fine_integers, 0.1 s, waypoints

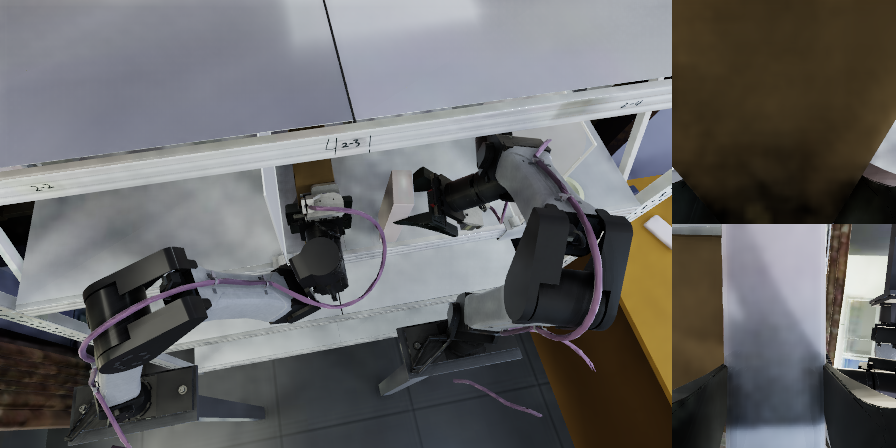R 241 -233 147, 18 68 -71, -98 17 -8, 62. L 283 -73 167, 100 -1 3, -1 -100 -1, 60. Camera -98 -46 808, 44 -8 -90, -18 -98 0
24090,-23304,14741,-15956,18381,5632,6226,28310,-7304,16671,21808,-158,22581,6032

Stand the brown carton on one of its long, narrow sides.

24103,-23354,14730,-15976,18245,5583,2232,26658,-8025,17671,21834,121,22364,7338
